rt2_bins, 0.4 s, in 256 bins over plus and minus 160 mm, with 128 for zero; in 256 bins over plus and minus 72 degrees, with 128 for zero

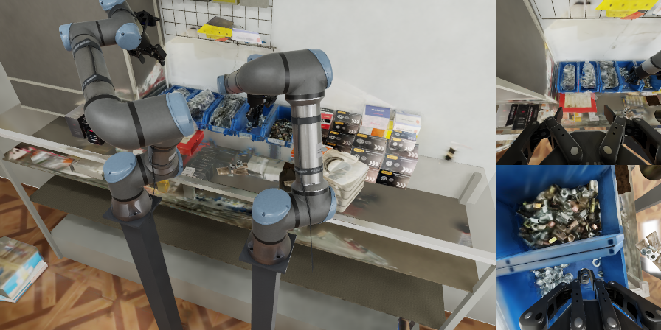R 575 -29 102, 0 -1 -100, -98 17 0, 23. L 383 333 421, 49 -2 -87, 0 -100 2, 87. Camera -696 -447 978, 72 26 -65, 34 -94 0

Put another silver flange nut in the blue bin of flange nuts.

0 128 128 124 128 128 128 137 128 128 128 128 128 128 0
